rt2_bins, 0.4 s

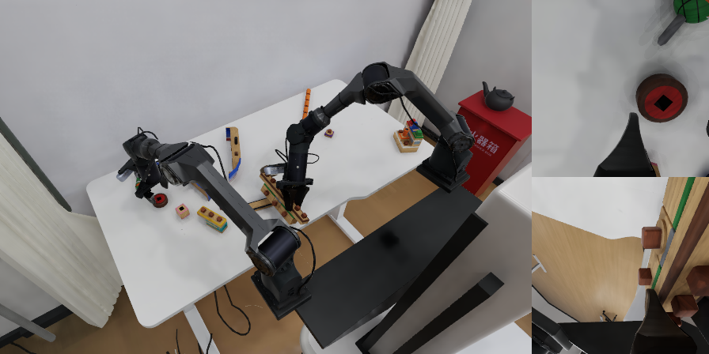R 176 108 101, -48 43 -76, -2 -87 -49, 31. L 497 417 54, -2 -1 -100, 52 -85 0, 63. Camera -257 508 932, 53 -37 -77, -57 -82 0

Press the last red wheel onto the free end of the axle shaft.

0 128 128 128 128 128 128 255 128 129 114 128 129 112 128
